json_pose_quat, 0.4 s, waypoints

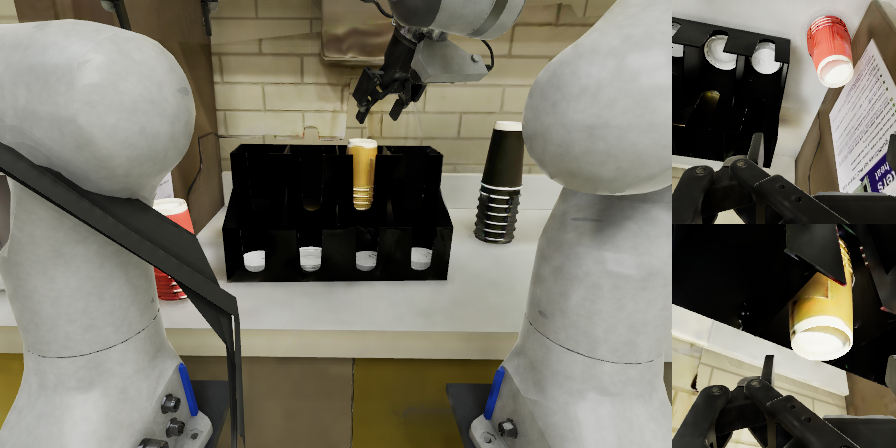R 461 -68 280, 47 32 -82, -58 81 -1, 80. L 207 207 399, 40 6 -91, -21 98 -3, 88. Camera -314 3 354, 94 1 -35, 1 -100 1
{"right": {"position": [0.461, -0.068, 0.280], "rotation": [0.284, -0.294, 0.909, 0.085], "gripper": 0.080}, "left": {"position": [0.207, 0.207, 0.399], "rotation": [0.206, -0.106, 0.973, 0.008], "gripper": 0.088}}

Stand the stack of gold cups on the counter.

{"right": {"position": [0.461, -0.068, 0.277], "rotation": [0.278, -0.292, 0.911, 0.089]}, "left": {"position": [0.207, 0.216, 0.414], "rotation": [0.216, -0.088, 0.972, 0.017], "gripper": 0.087}}
